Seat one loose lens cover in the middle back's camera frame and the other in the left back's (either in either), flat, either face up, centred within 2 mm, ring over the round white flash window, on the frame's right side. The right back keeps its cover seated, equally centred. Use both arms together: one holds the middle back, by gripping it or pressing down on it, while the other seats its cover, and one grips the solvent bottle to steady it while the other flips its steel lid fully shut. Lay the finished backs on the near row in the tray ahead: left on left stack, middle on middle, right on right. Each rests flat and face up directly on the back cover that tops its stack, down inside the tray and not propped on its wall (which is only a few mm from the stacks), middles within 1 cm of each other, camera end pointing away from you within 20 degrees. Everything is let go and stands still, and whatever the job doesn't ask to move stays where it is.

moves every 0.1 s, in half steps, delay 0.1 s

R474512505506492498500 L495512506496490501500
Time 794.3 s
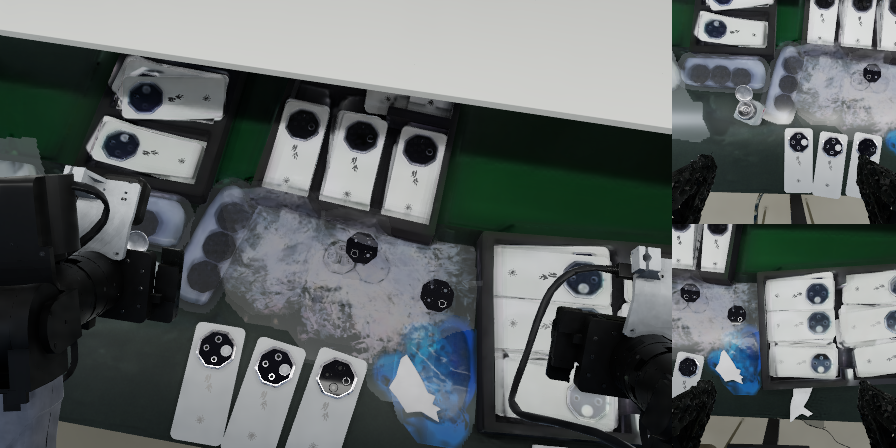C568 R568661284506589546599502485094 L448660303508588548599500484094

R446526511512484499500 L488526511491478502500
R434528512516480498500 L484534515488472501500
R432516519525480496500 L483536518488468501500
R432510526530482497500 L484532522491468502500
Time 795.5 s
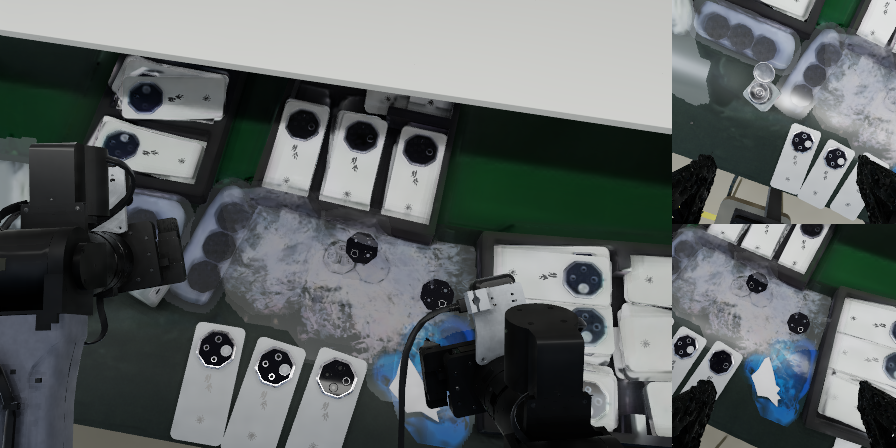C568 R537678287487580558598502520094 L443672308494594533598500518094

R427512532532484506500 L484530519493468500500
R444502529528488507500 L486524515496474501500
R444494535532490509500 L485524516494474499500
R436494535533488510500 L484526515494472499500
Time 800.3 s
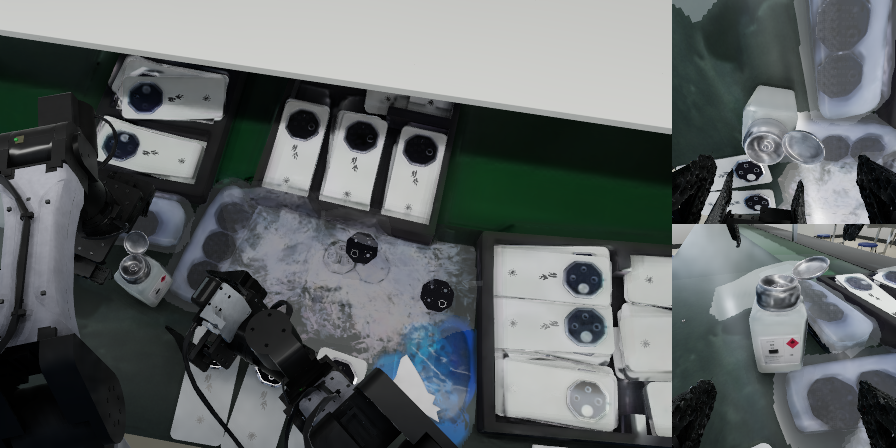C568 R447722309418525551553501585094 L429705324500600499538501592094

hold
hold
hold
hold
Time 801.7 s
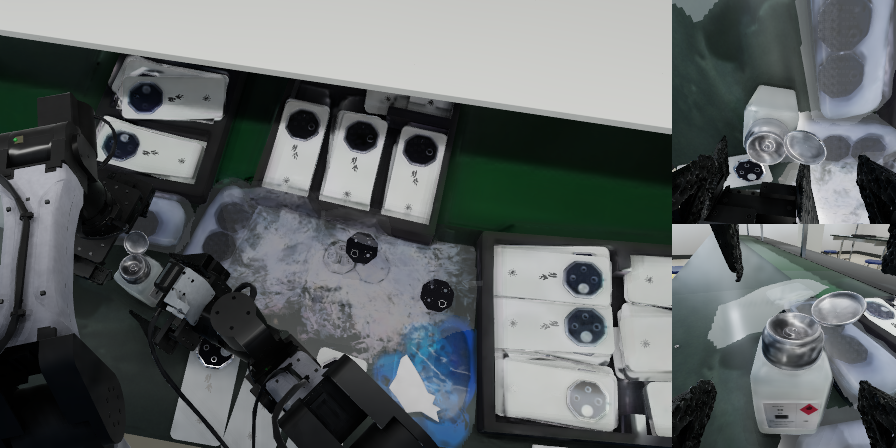C568 R434721315415519549550499587094 L428705323500600499538501592094

R491532514490508493500
R494532515490508493500
R498530511490508493500
R498528511491508492500
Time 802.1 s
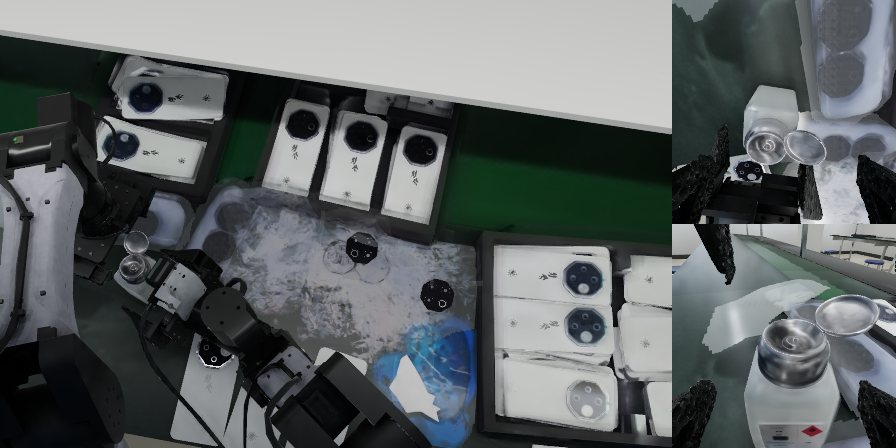C568 R431721316415519549550499587094 L428705323500600499538501592094

R497528512491508492500
R497528510491506492500
R502528509490506493500
R506528505490506493500
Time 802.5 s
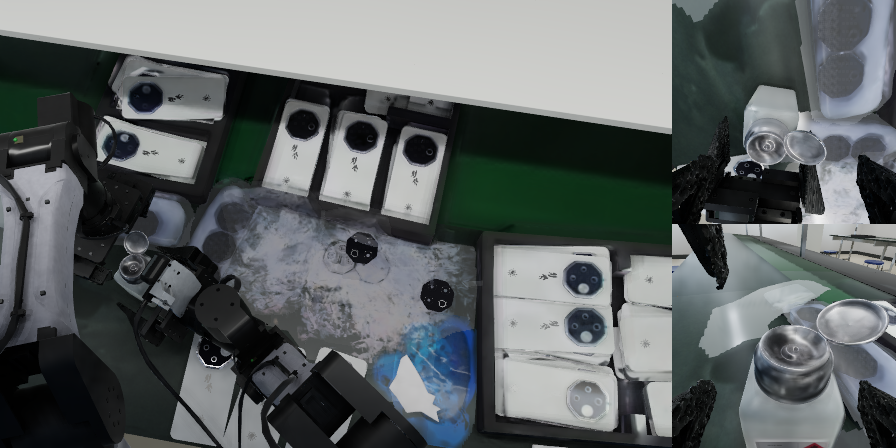C568 R429722317415519549550499587094 L428705323500600499538501592094

R508526504490506493460
R508526504491506492460
R508526504491506492469
R507524502492506493489
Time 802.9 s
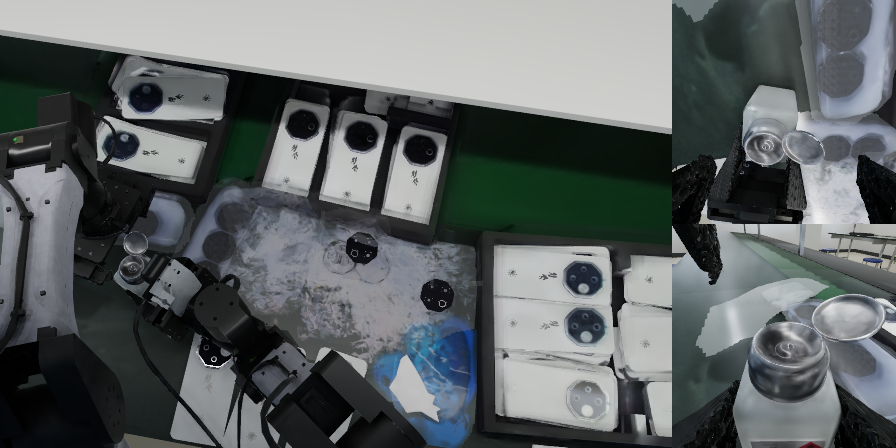C568 R429722318416520550551499586054 L428705323500600499538501592094

R504522499491504494492
R504522499491504494492
R504522499492502493492
R506522498494502495490
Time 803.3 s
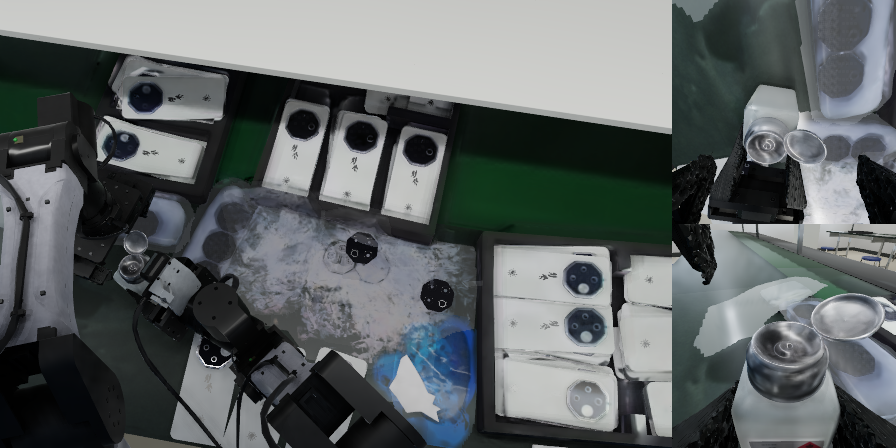C568 R429722318416520551551499586053 L428705323500600499538501592094

R506522498494502495490
R506520498494502495490
R506520498494502495490
R506516498495502496490
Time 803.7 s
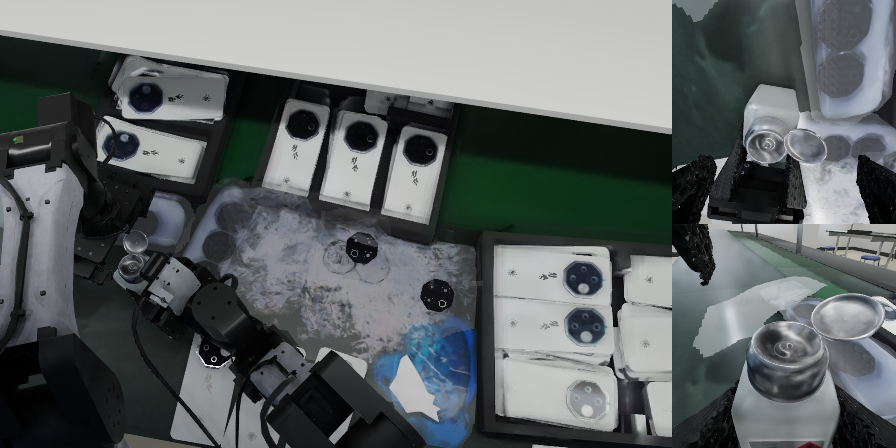C568 R429722318416521551552499585053 L428705323500600499538501592094

R506516498495500496490
R506516498495500496490
R506516498495500496490
R506516498495500496490
R506516498
R506516498 L500522500500504500500
R506516498 L500544500500506500500
R506516498 L498562497500508500500
R506516498 L498568497503510500500
R506516498 L495544496506508501500
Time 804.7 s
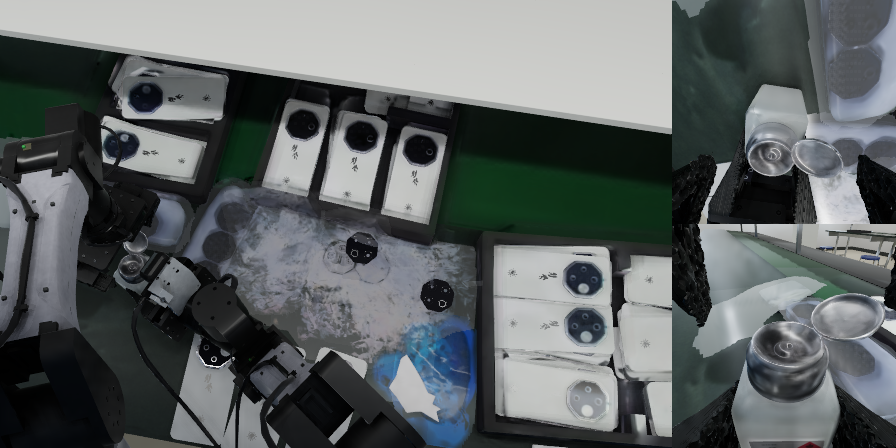C568 R429722318416521551552499585053 L429710322501600496541503591094

R506516498 L492522493508506501500
R506516498 L490494490510502503500
R506516498 L490478480510502503500
R506516498 L490458477512502503500
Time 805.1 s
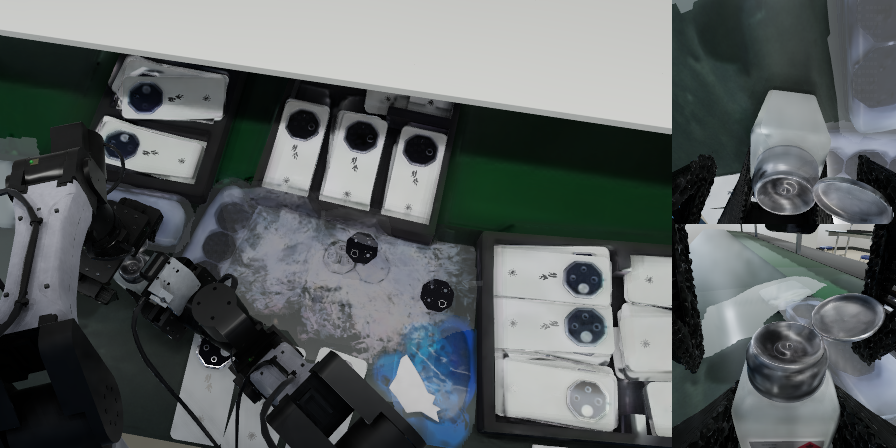C568 R429722318416521551552499585053 L428716319502600494543505590094

R506516498 L490446473512502503500
R506516498 L490448463510500503500
R506516498 L490456453
R506516498 L494468445
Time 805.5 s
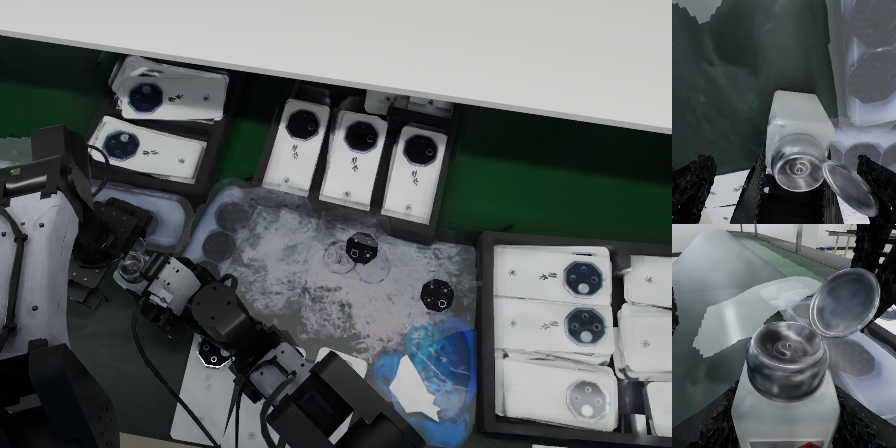C568 R429722318416521551552499585053 L426711317501600499543500590094

R506516498 L494474442
R506516498 L497482450
R506516498 L499488458
R506516498 L500496467
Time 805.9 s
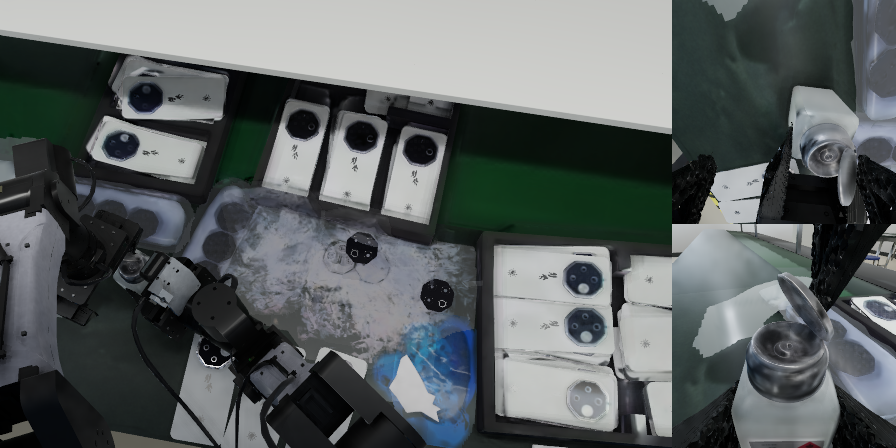C568 R429722318416521551552499585053 L424709312501600499543500590094

R506516498 L501502472
R506516498 L502504479
R506516498 L500504487
R506516498 L498502491
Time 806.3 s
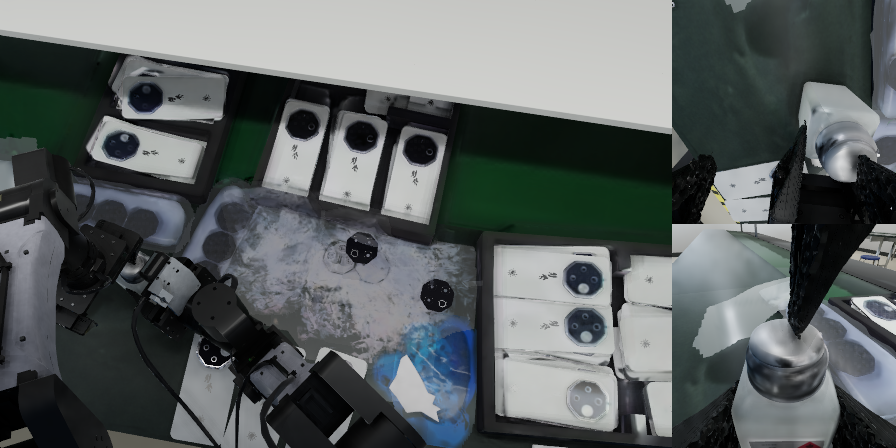C568 R429722318416521551552499585053 L424710309502600497543502590094

R506516498 L500508493
R506516498 L500514493
R506516498 L500514493
R506514498 L500514493
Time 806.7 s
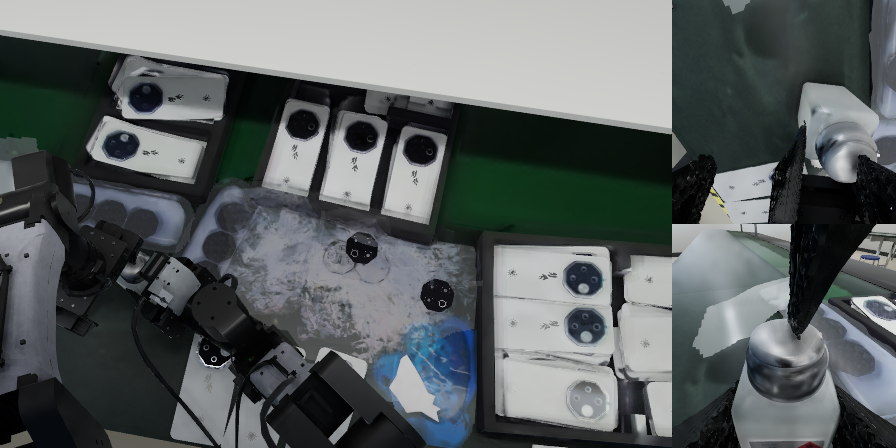C568 R429722318417521551552499585053 L424711309502600499543500590094

R505514496 L500514493
R504514495 L500514493
R504516495 L500514493
R505516496 L500514493
R505514496 L500514493
R505514496 L500514493
R505514496 L500514493
R505514496 L500514493
R505514496 L500514493
R505514496 L500514493
R505514496 L500514493
R504516495 L500514493
R504514495496500495536 L500514493
R505514496496500495536 L500514493
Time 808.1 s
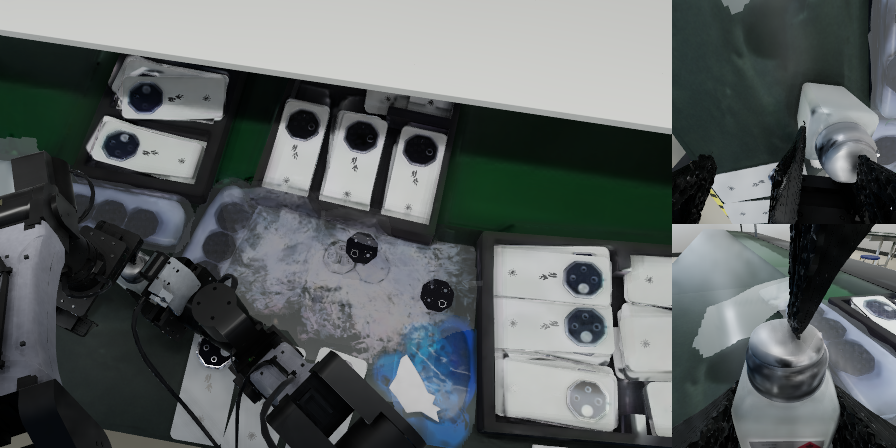C568 R430723318417523551552500585059 L424711309502600499543500590094

R502502499500500500523 L500514493
R492460509514500512500 L500514493
R487440512518500517500 L500514493
R487440512518500517500 L500514493
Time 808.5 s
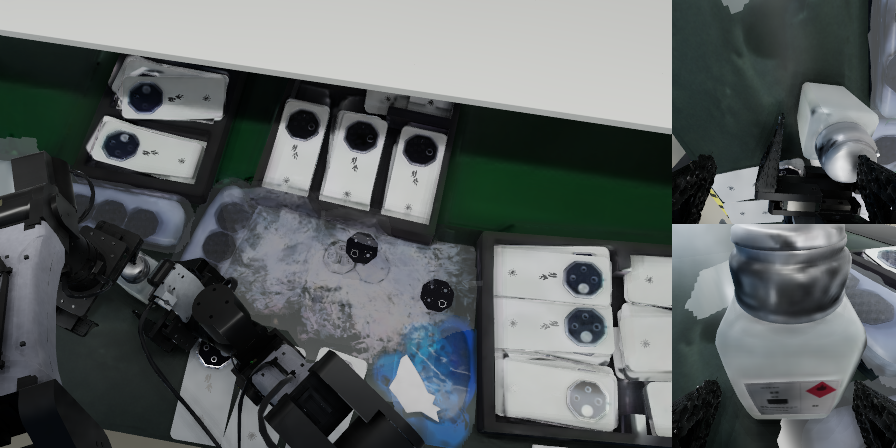C568 R432732316420534549553503585088 L424711309502600499543500590094

R487442512518500517500 L500514493
R487442512518500517500 L500514493
R488446511516500515500 L501490494
R490454510514500512500 L502468493500502503500
R517458492510498510500 L529462498500516503500
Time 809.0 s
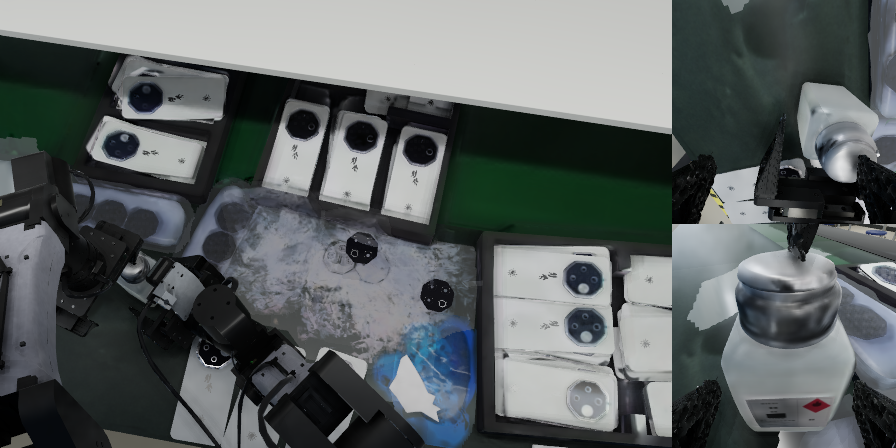C568 R431729317418529550553502585088 L424710309502600499543500590094

R544460475508498507500 L557462503501532504500
R567464455504498502500 L576476501501542504500
R573450453 L582484499499544506500
R561438465506500505500 L562486496502536506500
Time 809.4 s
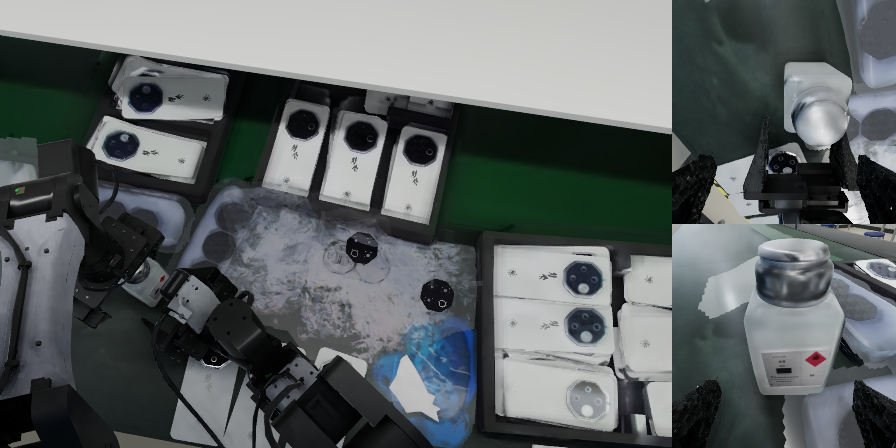C568 R438729312419530550553502585088 L432708311502600499556500583094

R556446458506500501485 L554488495502534506500
R557464445501502494485 L551488495502534506500
R562478436496504488491 L555490497503536508500
R563484433494506485484 L558490497505536506495
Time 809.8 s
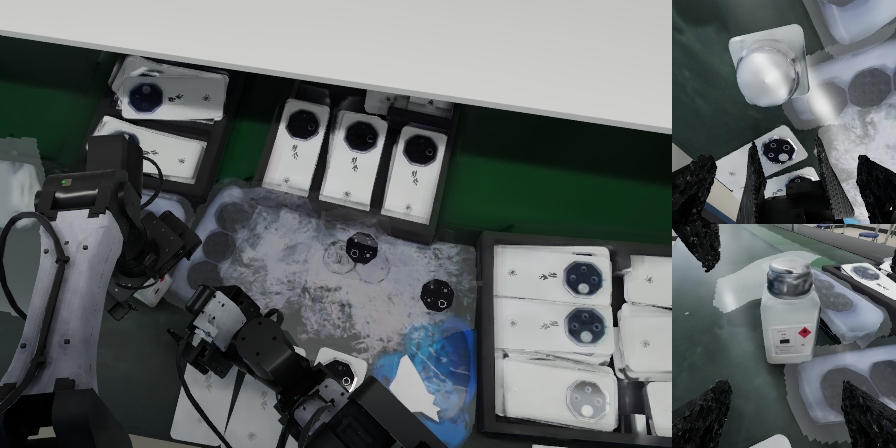C568 R448724305420530552555502584073 L442708312501600498570500572094

R564492435491508482484 L556492498505536506495
R563508428486508478492 L553494501505534506500
R547520445486504478500 L534494499505524506500
R550528443483506478484 L534496502505526506500
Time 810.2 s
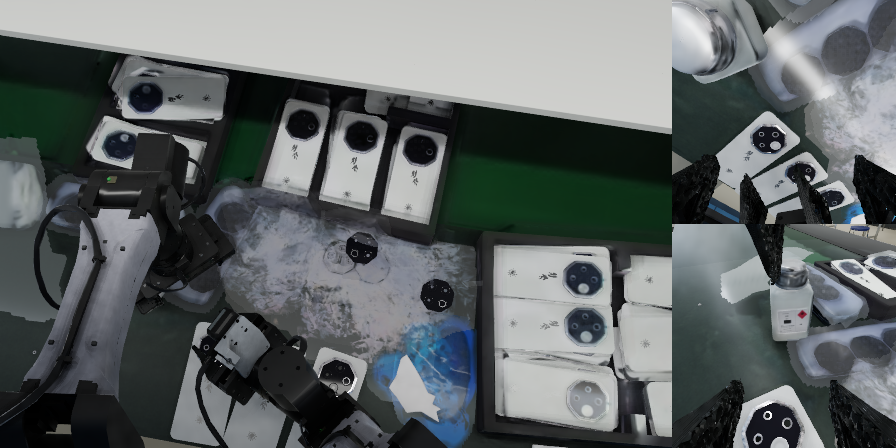C568 R457719296424534555558500581058 L452708312501600498581500558090

R558530437481506474484 L541496504505528506500
R572532419478508471492 L552498506505534506500
R555526439482506479500 L540498507506526505500
R556530441482508479485 L537502510506526505500
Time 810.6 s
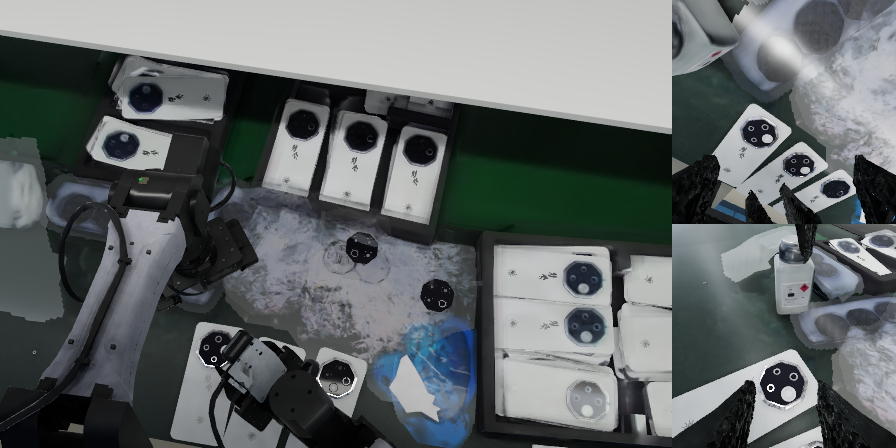C568 R464718288428542555561499580042 L459708312500600498589501546090

R564542435476508475485 L540504510506528505500
R576542421474510472492 L554506512506534505500
R579536419474510472488 L567508513509540506500
R583540418474512472488 L572508516509542506500
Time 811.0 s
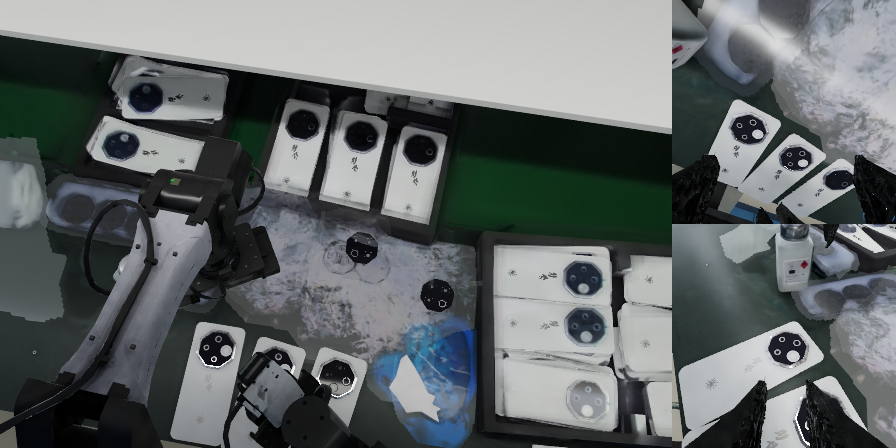C568 R471718280432549555563500577025 L466709311499600497594501533090

R573550431476510471494 L558506517511534504500
R571554435476510471493 L562508519511538504495
R571554437476510471493 L569508519512542503495
R567550443477508472495 L584508519512550503500
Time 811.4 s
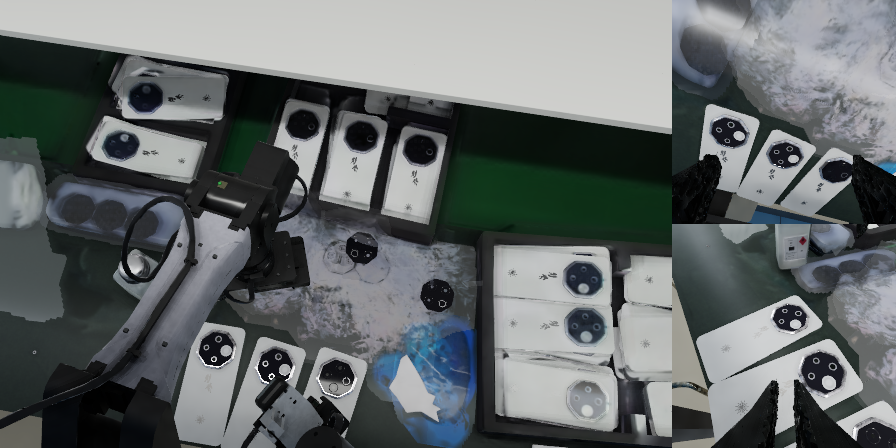C568 R479718272438556555566500575011 L476710311498600498599502514086

R559546451479508476500 L593510518513554500500
R548548461482506479500 L592510516513554500500
R544546465484504479500 L590510517513554500500
R537540472487502482500 L590510517513554500495
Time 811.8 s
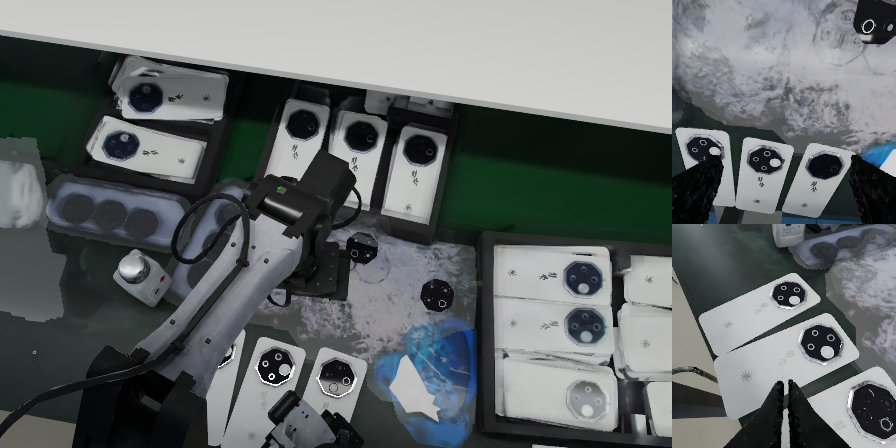C568 R483719267442561554568501573006 L490712311498600500599502487085

R530534477489502486500 L593510518513554500495
R526532478490502487500 L594512515513554500500
R524530479490500487500 L595512514512554499500
R523530480490500487500 L594512512512554499500
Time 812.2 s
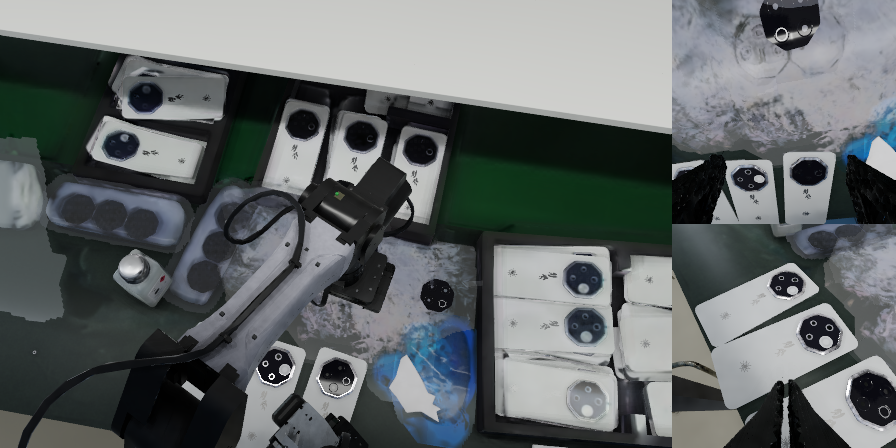C568 R484720266444563553569501572006 L504714311499600502592502461081

R523528480492500489500 L594512512512554499500
R520526483493500490500 L596512511512556499500
R516520488494500492500 L597512510509556498500
R508510494496500495500 L592512506509554498495
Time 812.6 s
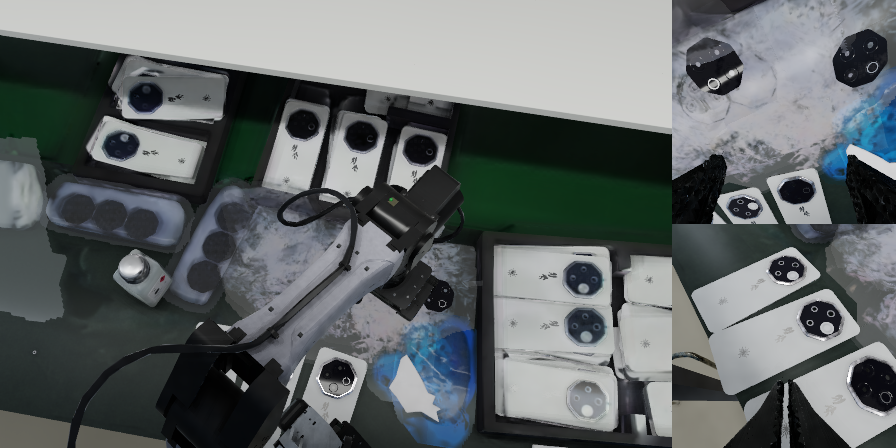C568 R487723264446567552569500572006 L518716312501600504578502438081

R502504499 L578512501506550501495
L558512494504540502500
R498496501 L546516491502534503500
R498496501 L534518489501528504500
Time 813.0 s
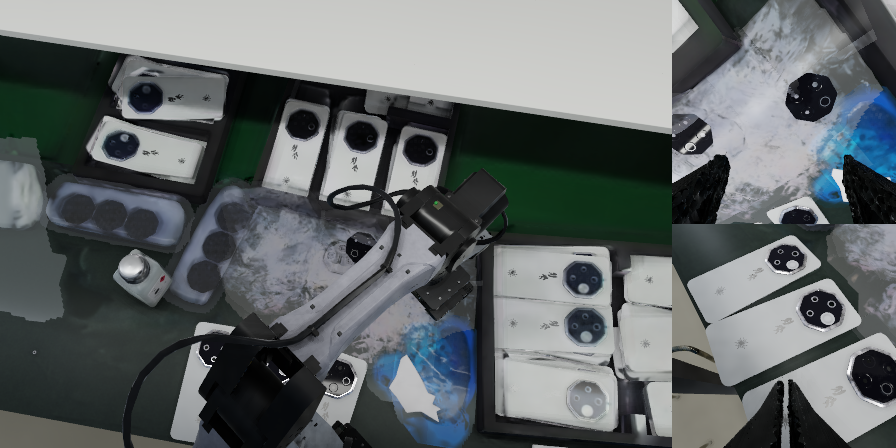C568 R488724264447568551569500572006 L531718314504600507562503422076

R498496501 L533518490501524504500
R498498501 L530518490502520503500
R498498501 L526516491501516502500
R498498501 L520510490501512502500
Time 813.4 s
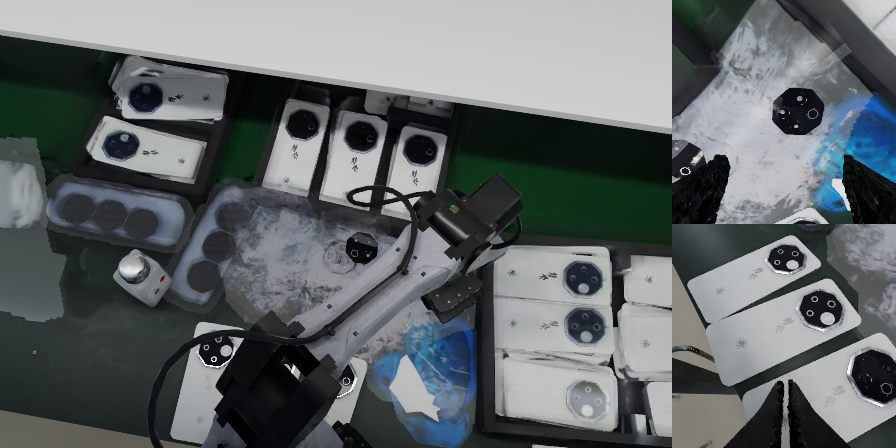C568 R488724264447568551569500572006 L535721314504600507553504416076

R498498501 L516512495501510502500
R497498502 L515516494501508502500
L515522494501508502500
L515522494503506500500
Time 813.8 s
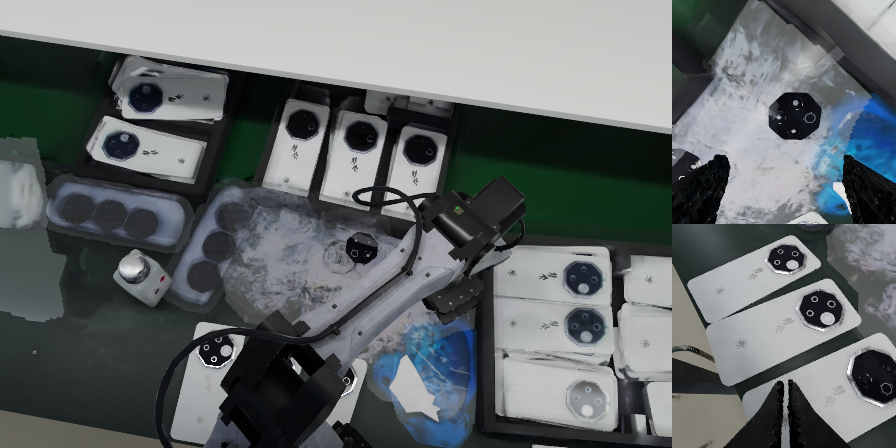C568 R488724264447568551569500572006 L536722314504600507551504414076

L515518494
L515516494
L512516493
L512516493
L512516493
L512516493
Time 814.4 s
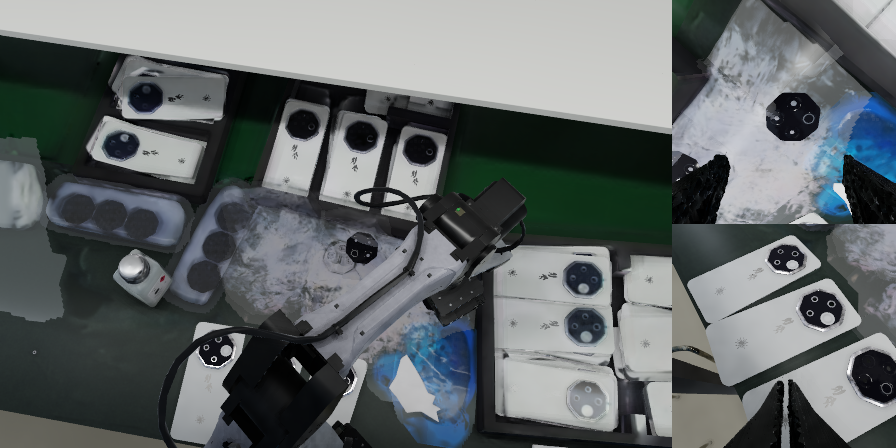C568 R488724264447568551569500572006 L536723313504600506550504413076

L511512494
L507506500
R498496501 L502504503
R498496501 L499502506
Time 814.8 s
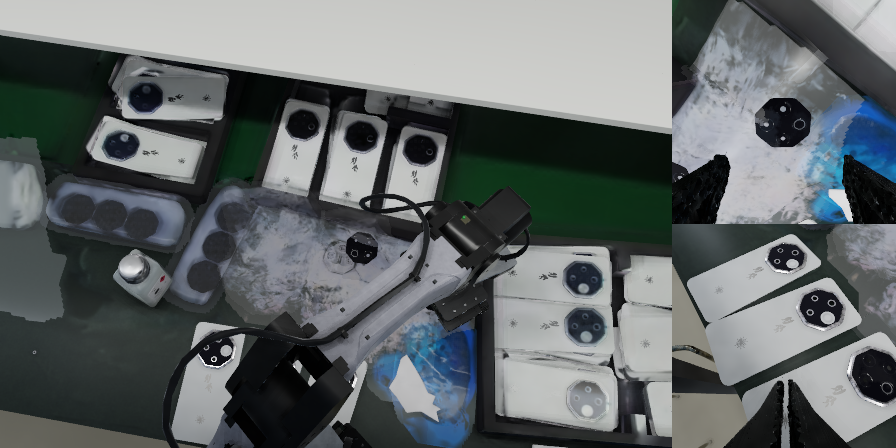C568 R488724264447569550569500572006 L538724312504600507548504412076

R498496501
R498496501
R498496501
hold
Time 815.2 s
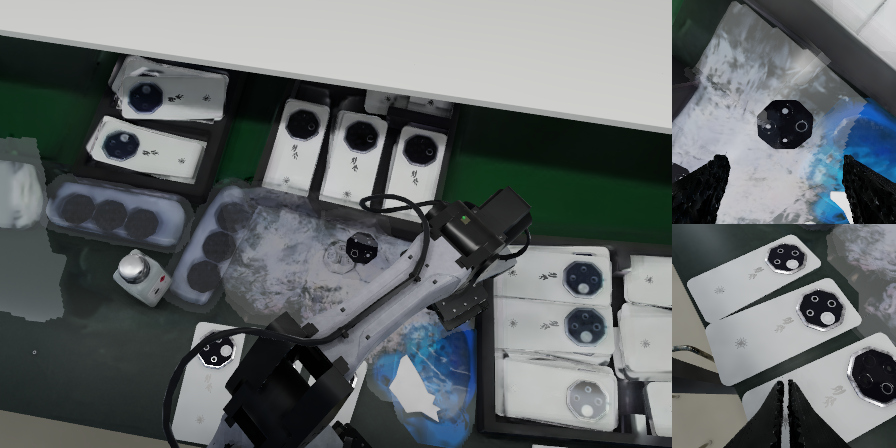C568 R488724264447568551569500572006 L538724312504600507548504413076

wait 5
L502512503500500503490
L505522504501500504490
L506524505501500504495
L509520506502500503494
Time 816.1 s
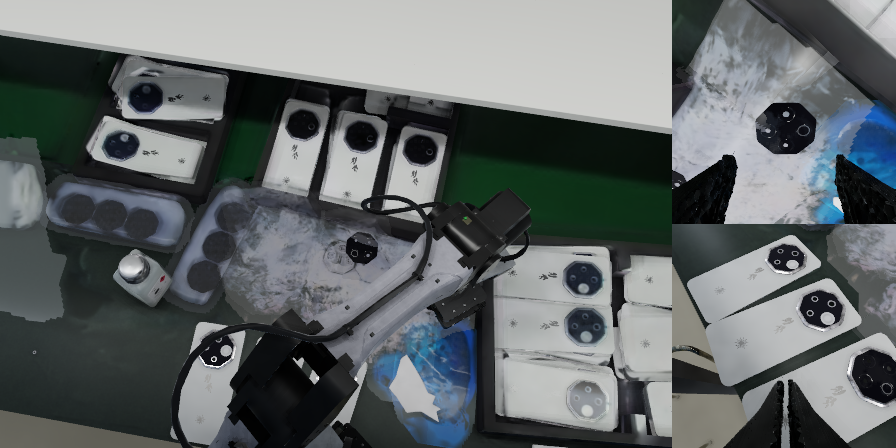C568 R488724264447568551569500572006 L537728313501600506548505412067

L512510506503500500494
L515506506
L515506506504500499500
L514504505
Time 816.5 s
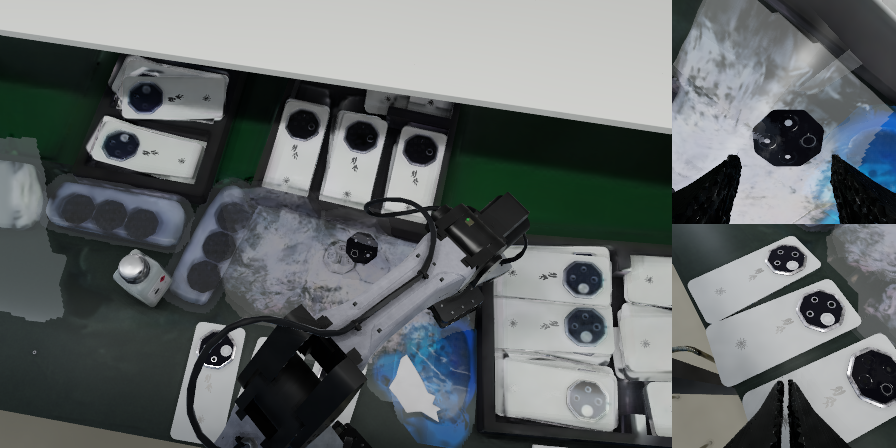C568 R488724264447568551569500572006 L537731313499600505548505412061

L515506504
L515506504
L514504502
L513502500
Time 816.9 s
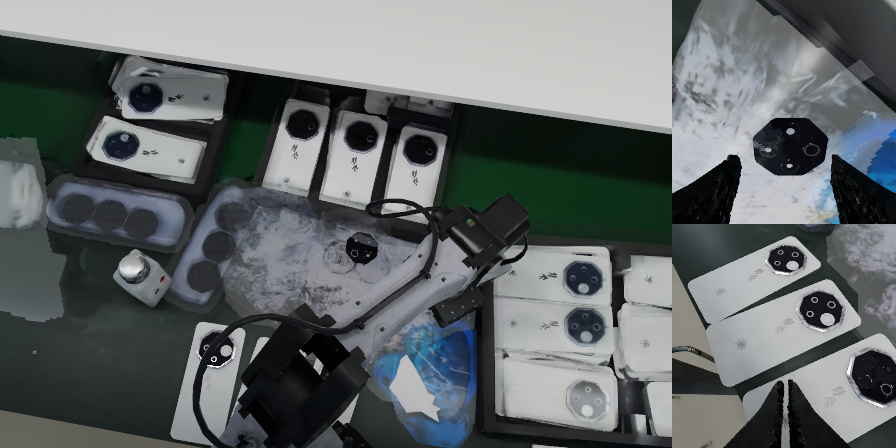C568 R488724264447568551569500572006 L537733314498600506548506412061

L510500500
L509500498
L509500498
L509500498
L508500497
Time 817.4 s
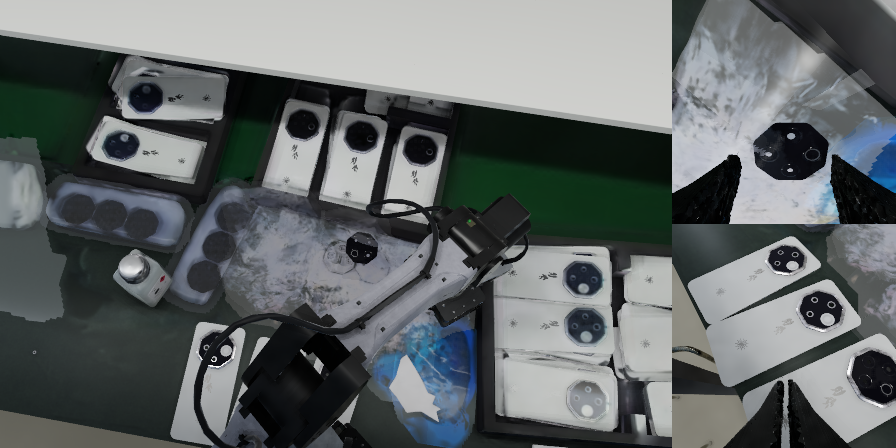C568 R488724264447568551569500572006 L538733314499600507548507412061

L506500498
hold
hold
hold
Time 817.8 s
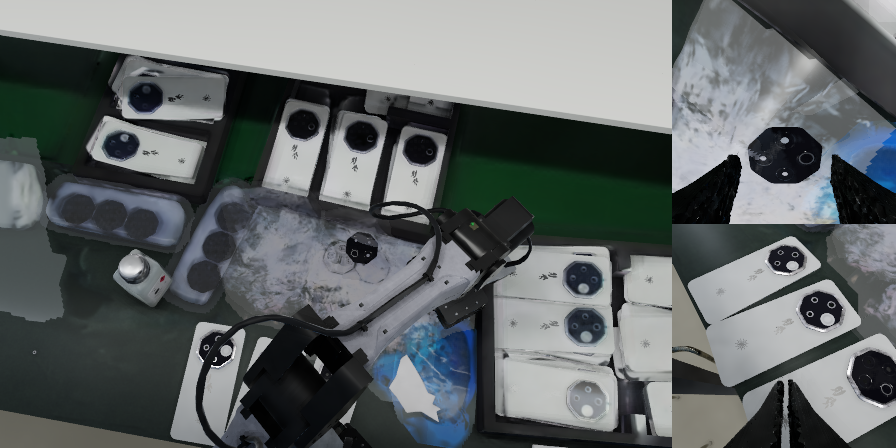C568 R488724264447568551569500572006 L539733314500600507547507412061

hold
L497502500
L497506500
L497508500
L496510498
L495512496
L493514498
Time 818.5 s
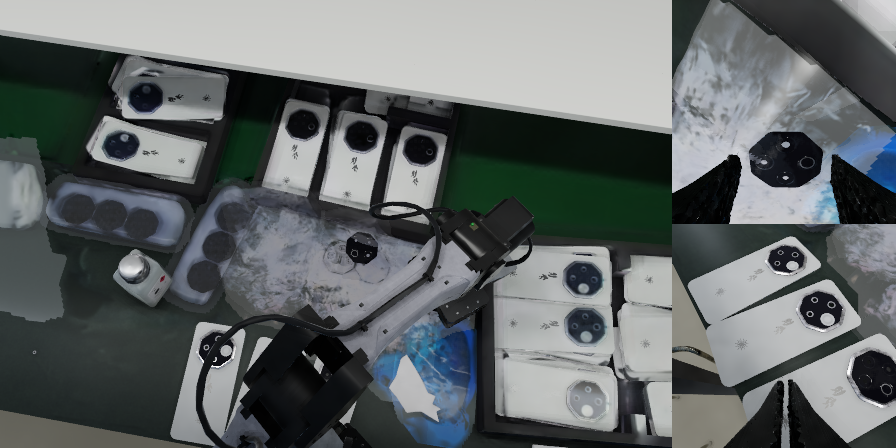C568 R488724264447568551569500572006 L539733314500600508548507412061

L493512498
L493510498
L493508498
L492508496
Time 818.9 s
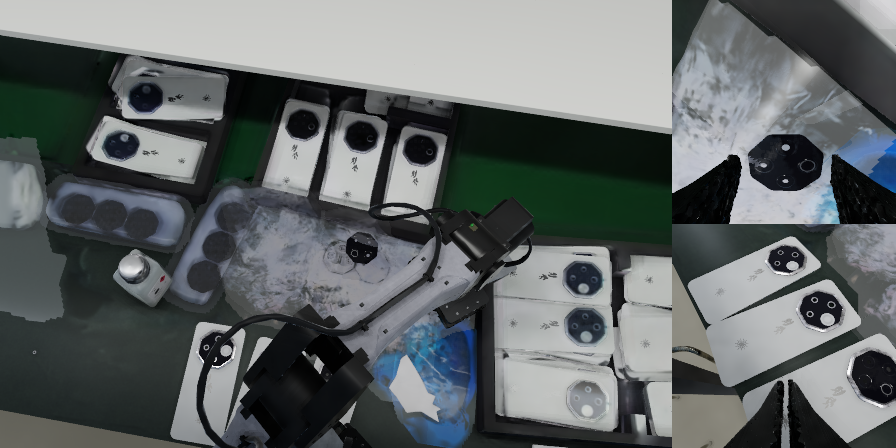C568 R488724264447568551569500572006 L540734314501600508548507412061

L492508496
L492508496
L495506496
L495504496
L494504499
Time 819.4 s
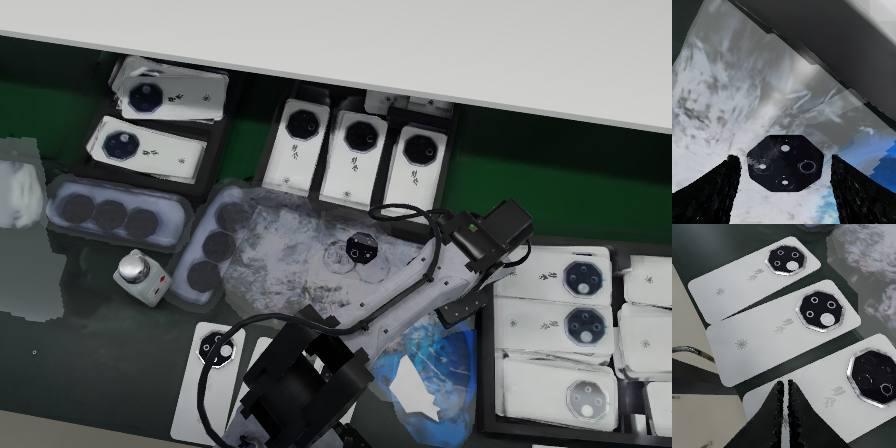C568 R488724264447568551569500572006 L539735314500600508548507412061

L495504496
L496502498
L496502498
L497502500
hold
L497502500500500500477
L499502498500500500478
L499502498500500500488
L499502498500500500492
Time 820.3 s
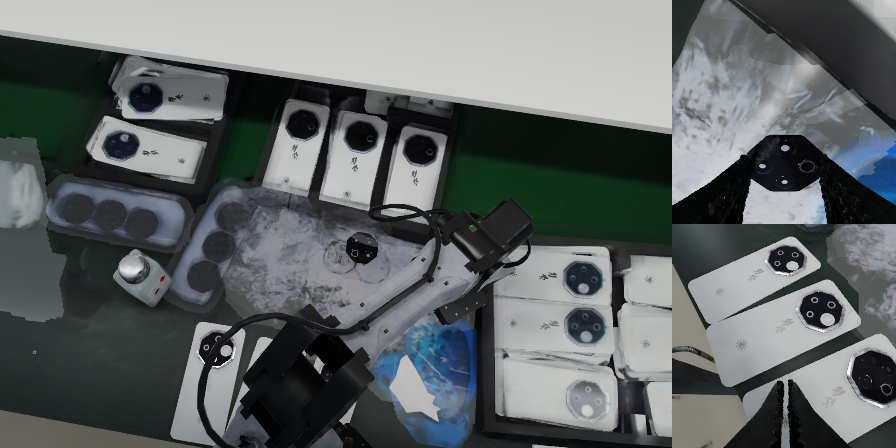C568 R488724264447568551569500572006 L539735314500600508548507412047

L499502498500500500492
L499500498500500500492
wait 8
L498494497
L498488497
L499468498
L499446498
L478418494498494501490
L458394491499486498490
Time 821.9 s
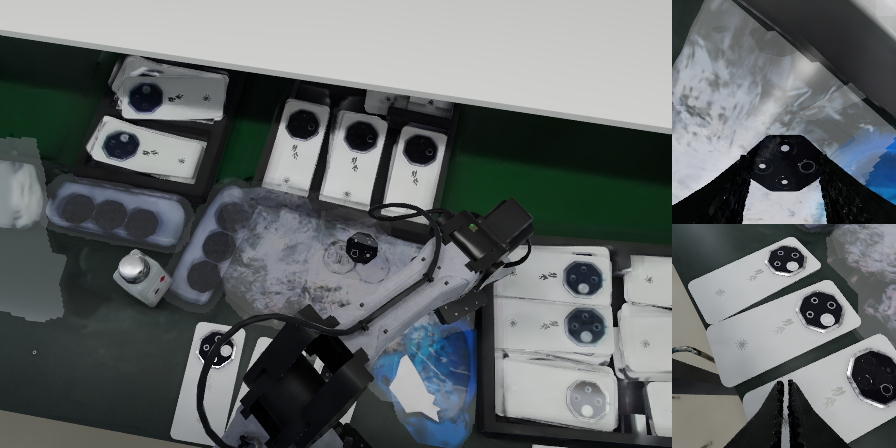C568 R487724264447568551569500572006 L539733314499600508548507412047

L434406485499478498490
L418410484501472494490
L408420484504468492490
L443434497507476490490
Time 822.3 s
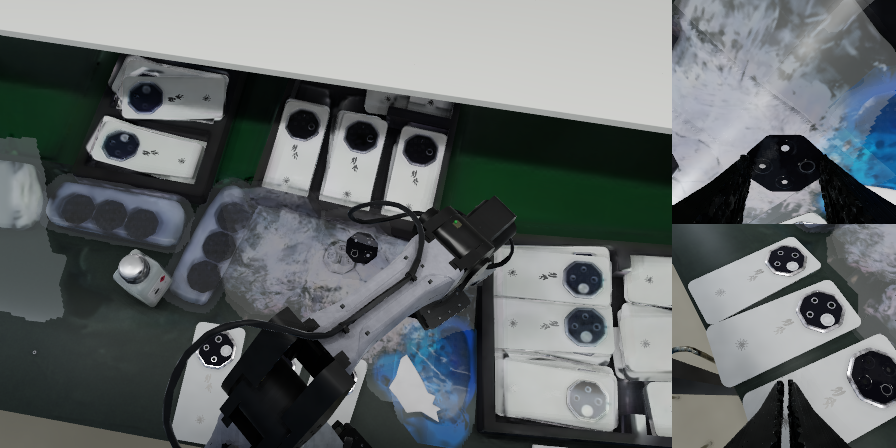C568 R487724264447568551569500572006 L528728309494600503555506417047

L455444503509476486490
L455450503511476484490
L434452495509472486490
L458446507511478484490
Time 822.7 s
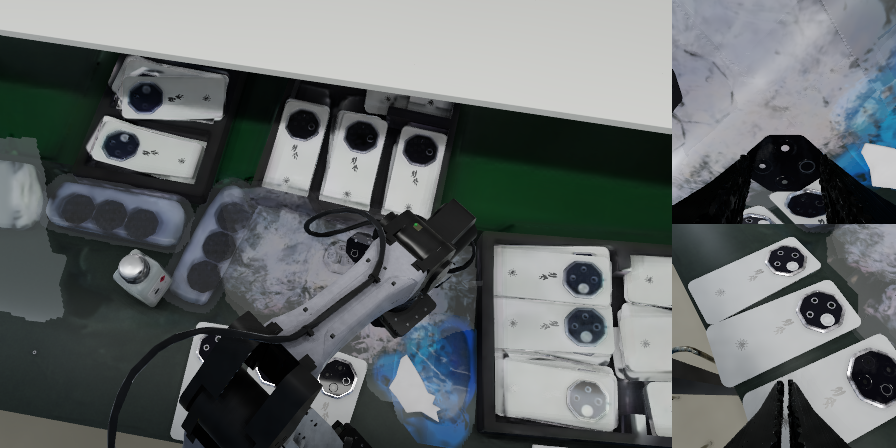C568 R487724264447568551569500572006 L515728306491600500565506424047

L463444510514476482490
L458452507512476483490
L435458493509472486490
L456454505511476484490
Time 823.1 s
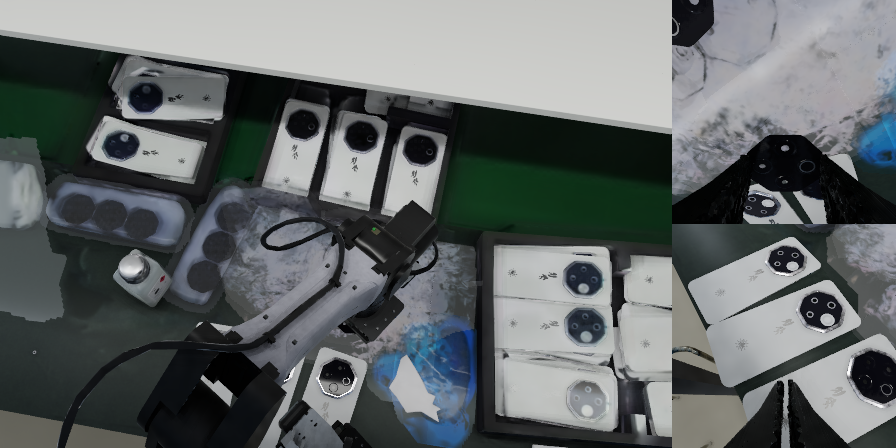C568 R487724264447568551569500572006 L504727304491600499573506432047

L460454507512476483490
L456456505512476483490
L436460495509472486490
L457458502509478486490
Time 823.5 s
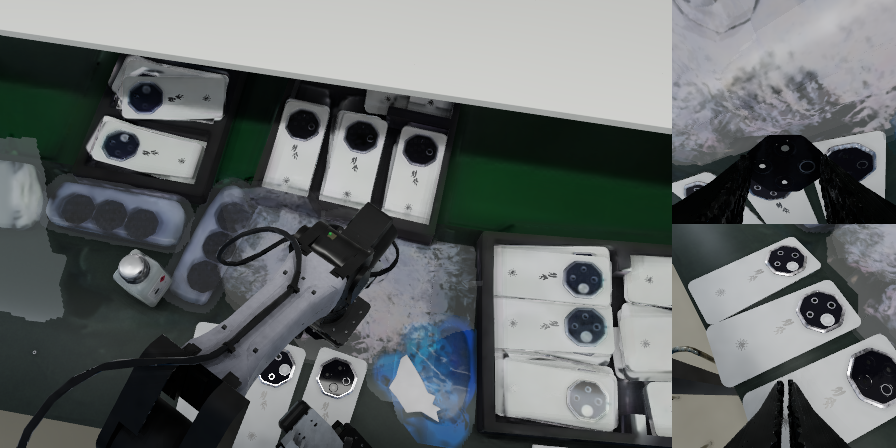C568 R487724264447568551569500572006 L493726302491600498581506442047

L460460503511478484490
L454464499511478484490
L437468489509474486490
L458464501510478487490
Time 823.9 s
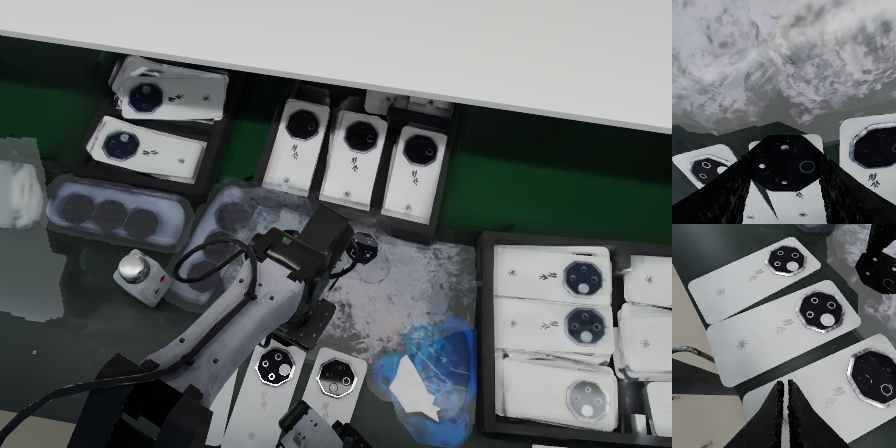C568 R487724264447568551569500572006 L482726299492600497588506452047

L461464504512478486490
L454468502510478487490
L434470492509474486490
L454468499510480487490
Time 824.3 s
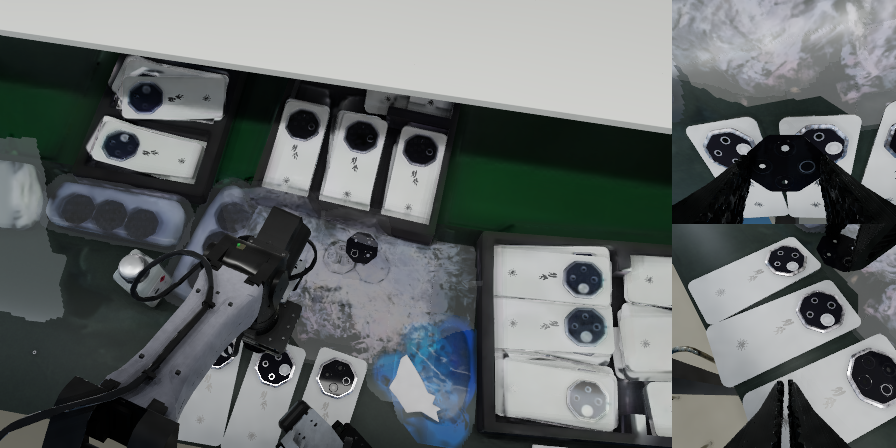C568 R487724264447568551569500572006 L471725297493600495593505464047

L460474500510482487490
L463482500510486487490
L458488497510484487490
L469482506512490489490
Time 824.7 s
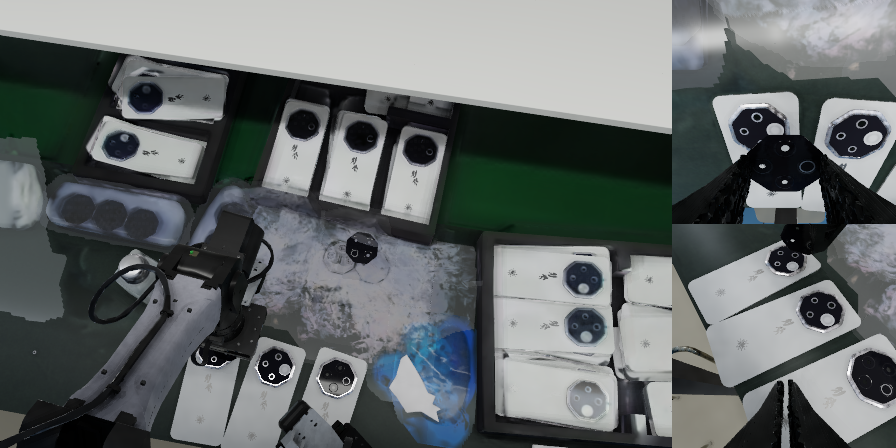C568 R487724264447568551569500572006 L461726294495600493597504477047

L490488513514496489490
L500494517514500489490
L500500513514500489490
L500498517514500489490
